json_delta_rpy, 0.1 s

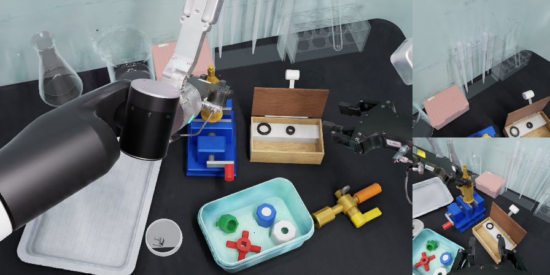R 493 -200 215, 66 56 -50, 65 -76 0, 36. L 612 -27 180, 66 -40 -64, -52 -86 0, 24. Camera 98 59 852, 52 -8 -85, -15 -99 0

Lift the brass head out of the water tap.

{"right": {"grip": 0.51}, "left": {"position": {"x": -0.1, "y": 0.2, "z": 3.7}, "grip": 0.15}}
